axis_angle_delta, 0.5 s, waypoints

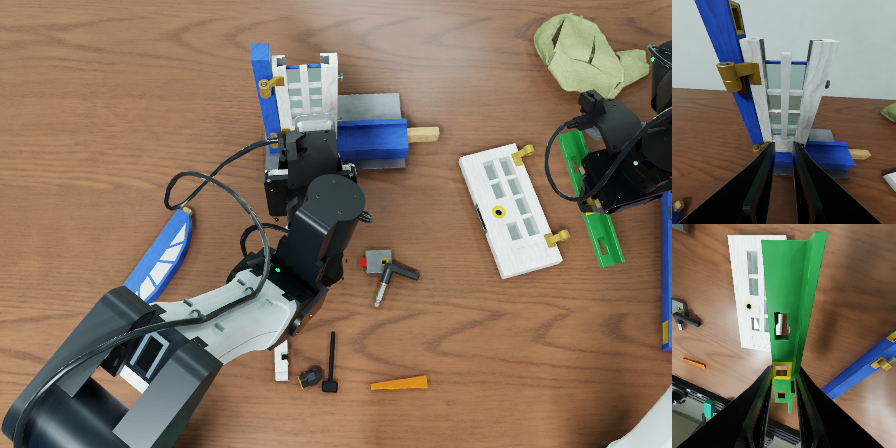R 353 -279 113, -1 17 -98, 32 -93 -17, 22. L 415 70 150, 95 7 -29, 7 -100 0, 17. Camera 34 36 901, 34 0 -94, 0 -100 0

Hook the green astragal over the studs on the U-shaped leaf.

right position: 1.2 7.3 4.5; rotation: 0.65 -0.50 0.57 26.5; gripper: 0.0
left gripper: 1.6
